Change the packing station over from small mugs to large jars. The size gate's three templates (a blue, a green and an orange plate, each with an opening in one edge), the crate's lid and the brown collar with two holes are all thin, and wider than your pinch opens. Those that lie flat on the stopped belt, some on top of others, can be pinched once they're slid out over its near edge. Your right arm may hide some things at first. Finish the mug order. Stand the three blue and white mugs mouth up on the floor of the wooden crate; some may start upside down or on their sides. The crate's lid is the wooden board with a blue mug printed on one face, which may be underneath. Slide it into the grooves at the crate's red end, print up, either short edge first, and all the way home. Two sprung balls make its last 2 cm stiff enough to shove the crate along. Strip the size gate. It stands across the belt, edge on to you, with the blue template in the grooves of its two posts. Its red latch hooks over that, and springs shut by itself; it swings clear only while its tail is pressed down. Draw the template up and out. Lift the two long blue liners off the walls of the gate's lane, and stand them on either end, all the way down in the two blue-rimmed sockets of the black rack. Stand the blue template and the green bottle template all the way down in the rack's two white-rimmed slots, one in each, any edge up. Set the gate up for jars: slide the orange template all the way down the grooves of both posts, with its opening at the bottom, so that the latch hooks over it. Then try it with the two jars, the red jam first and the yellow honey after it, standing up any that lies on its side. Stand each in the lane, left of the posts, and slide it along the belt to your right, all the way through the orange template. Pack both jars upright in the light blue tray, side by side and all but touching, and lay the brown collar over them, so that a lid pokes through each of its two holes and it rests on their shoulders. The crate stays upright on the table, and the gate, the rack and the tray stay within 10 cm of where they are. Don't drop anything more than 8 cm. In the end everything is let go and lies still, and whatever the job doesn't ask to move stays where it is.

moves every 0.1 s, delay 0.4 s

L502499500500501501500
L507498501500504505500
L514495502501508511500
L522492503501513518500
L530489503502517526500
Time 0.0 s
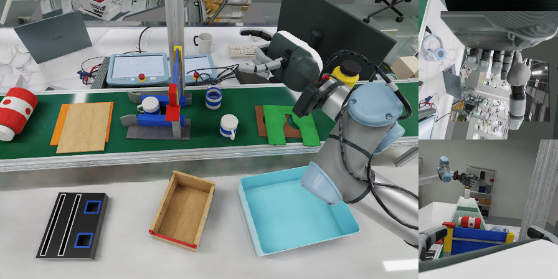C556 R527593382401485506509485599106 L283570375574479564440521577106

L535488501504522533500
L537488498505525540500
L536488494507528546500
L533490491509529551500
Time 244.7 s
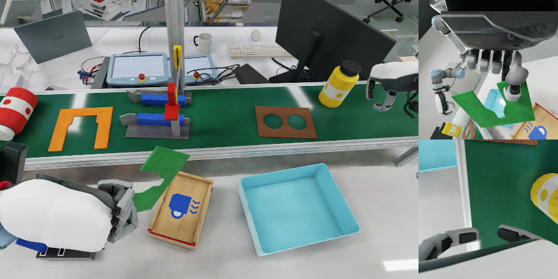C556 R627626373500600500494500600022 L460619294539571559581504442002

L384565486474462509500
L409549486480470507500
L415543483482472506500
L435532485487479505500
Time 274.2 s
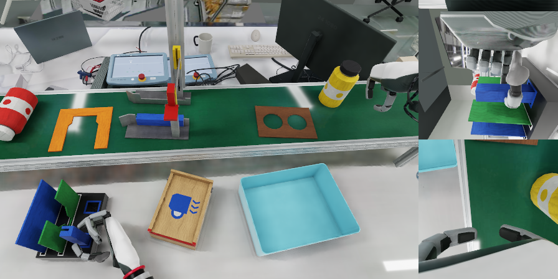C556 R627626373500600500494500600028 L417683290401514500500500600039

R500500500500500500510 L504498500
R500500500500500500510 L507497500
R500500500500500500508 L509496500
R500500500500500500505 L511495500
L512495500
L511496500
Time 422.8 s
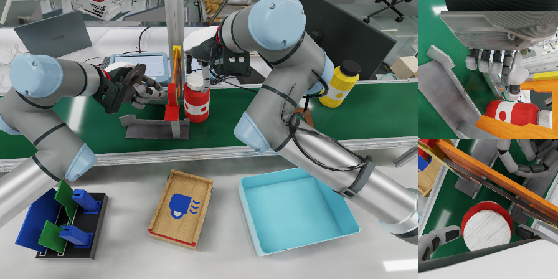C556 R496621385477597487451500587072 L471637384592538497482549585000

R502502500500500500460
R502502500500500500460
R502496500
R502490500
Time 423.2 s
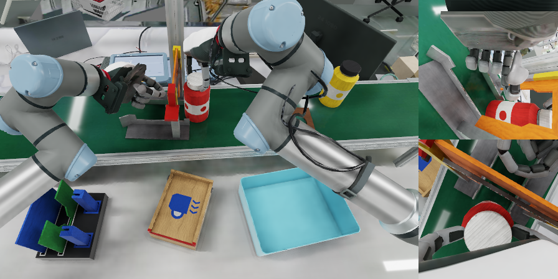C556 R495621385477597488451500587059 L471637384592538497482549585000

R502490500
R502484500
R501478501
R500475501
R500474501
R500473501
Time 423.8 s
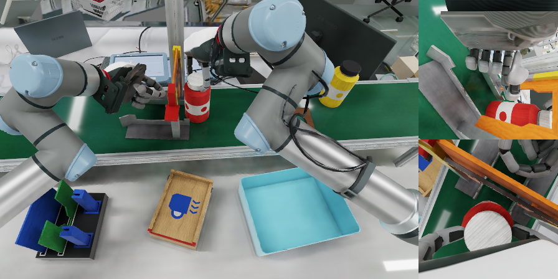C556 R496621385477597487451500587059 L471637384592538497482549585000

R500478501
R500484501
R500489501
R500492502
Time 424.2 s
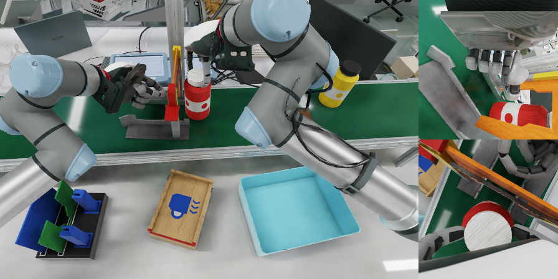C556 R496617385477597487451500587059 L471637384592538497482549585000

R500494502
R500494501
R500495501
R500497501
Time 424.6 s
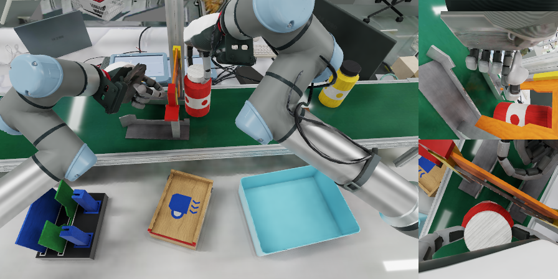C556 R496614385477597487451500587059 L471637384592538497482549585000

R500498500
hold
hold
hold
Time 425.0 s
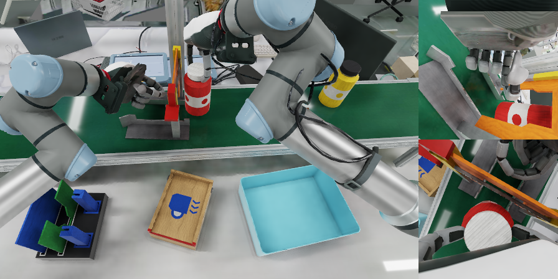C556 R496612385477597487451500587059 L471637384592538497482549585000

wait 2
R506503498499499501490
R524506489498497503490
R550510475495493507490
R581511454492488511490
R607508429490483514490
R591505437492486511490
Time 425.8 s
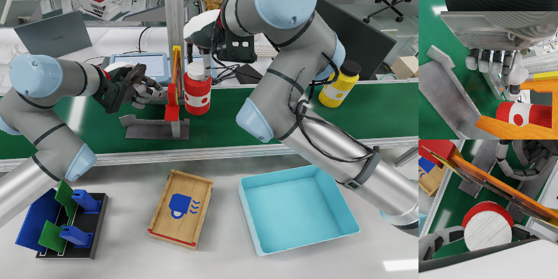C556 R496612384477596487450500587059 L471637384592538497482549585000

R603500415491483511490
R575498434494488508490
R586495414493485508490
R591492400492484507490
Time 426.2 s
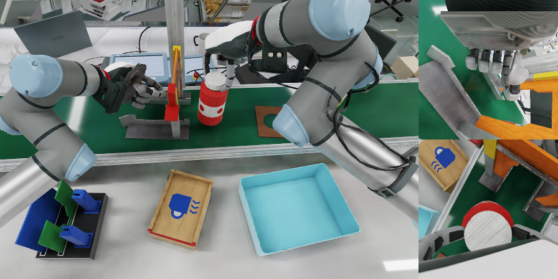C556 R512614376471593480443500583059 L471637384592538497482549585000

R573492417494487506490
R570491414494487505490
R555493430496490503490
R539495450497493502490
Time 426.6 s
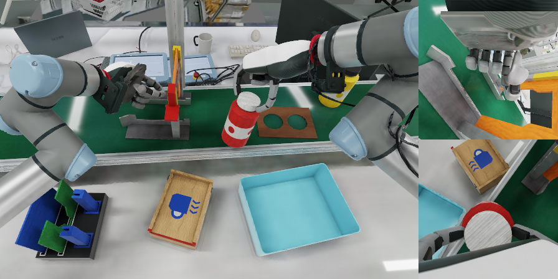C556 R533614357466589470434500575059 L471637384592538497482549585000

R525497468498496501490
R513499482
R507500491
R503500496
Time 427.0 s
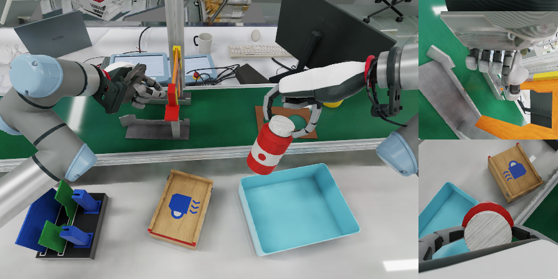C556 R550612337466586463426500567059 L471637384592538497482549585000

R502500498
hold
hold
hold
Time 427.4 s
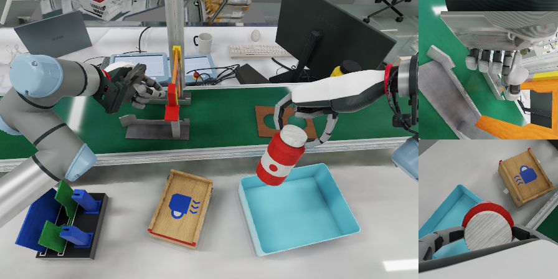C556 R554611331467586461424500565059 L471637384592538497482549585000

hold
R507515502502500499490
R526552502507499496490
R553597500513498491490
R549591499512498492490
R571613490516497488490
R556585490512498491490
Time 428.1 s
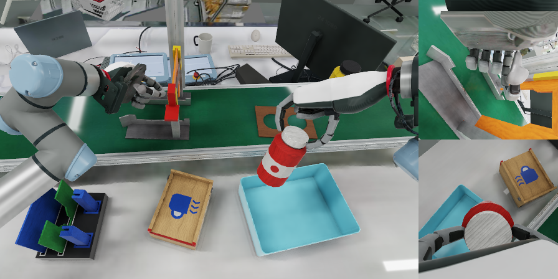C556 R555612331467586461424500565059 L471637384592538497482549585000

R568590483513497489490
R563576482512498489490
R549556485509498492490
R533537489506499494490
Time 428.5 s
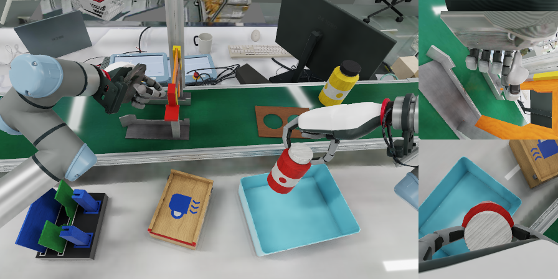C556 R567634330473591470423499564059 L471637384592538497482549585000

R518520494503499497490
R509511497
R504506499
R502504499
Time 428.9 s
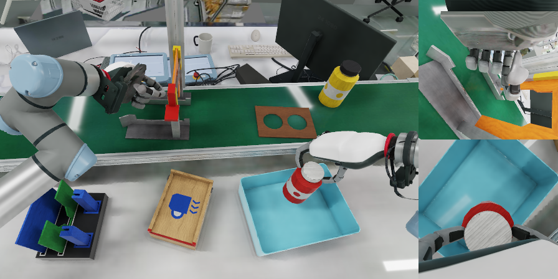C556 R583653326482596479422499562059 L471637384592538497482549585000

R501502500
R500501500
hold
hold
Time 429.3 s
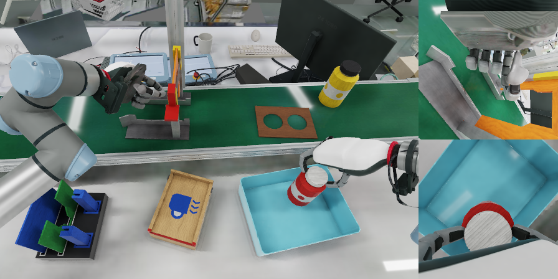C556 R585655325483597480422499562059 L471637384592538497482549585000

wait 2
R499505499
R500511499
R500516498500500501490
R500519499
R500520499
R501520499
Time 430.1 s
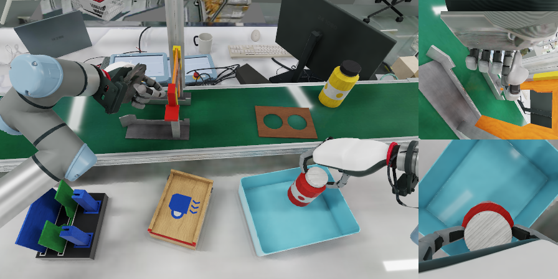C556 R585656325484597480421500562059 L471637384592538497482549585000

R501517500
R500513500
R500510500
R500508500
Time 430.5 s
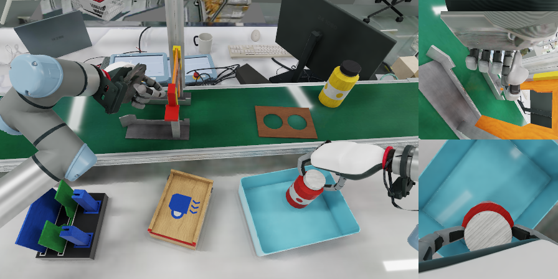C556 R585660325483596480421499562059 L471637384592538497482549585000

R500505500
R500503500
R500502500500500501523
R500501500500500501523
